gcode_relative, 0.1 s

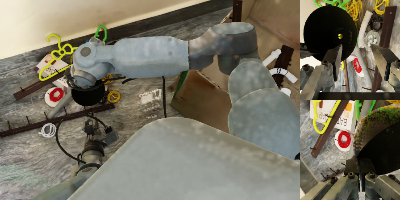R 558 -154 184, 39 13 -91, -82 -39 -41, 3. L 446 -132 147, 69 -54 -48, -47 18 -87, 42. Camera 58 -1 1202, 25 -27 -93, -72 -69 0

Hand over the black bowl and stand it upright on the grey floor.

T1 G91 G1 X0.2 Y-0.1 Z0.6 A0.0 B0.0 C0.0 S0.0
T2 G91 G1 X0.0 Y0.0 Z0.0 A0.0 B0.0 C0.0 S41.0
